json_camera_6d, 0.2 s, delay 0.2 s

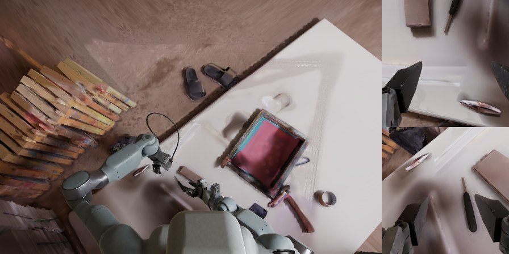R -27 324 1455, -67 -21 71, 74 -18 65, 55. L -143 227 1441, 18 49 85, -58 75 -32, 76. Camera 1569, -1 -39 -92
{"right": {"position": [-0.027, 0.324, 1.455], "rotation": [0.009, -0.960, -0.281, 0.740, -0.182, 0.648], "gripper": 0.055}, "left": {"position": [-0.143, 0.227, 1.441], "rotation": [0.796, 0.438, -0.418, -0.579, 0.752, -0.315], "gripper": 0.076}}

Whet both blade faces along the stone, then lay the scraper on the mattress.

{"right": {"position": [-0.030, 0.319, 1.451], "rotation": [0.018, -0.958, -0.288, 0.733, -0.183, 0.655], "gripper": 0.055}, "left": {"position": [-0.143, 0.228, 1.442], "rotation": [0.796, 0.438, -0.418, -0.579, 0.752, -0.315], "gripper": 0.076}}
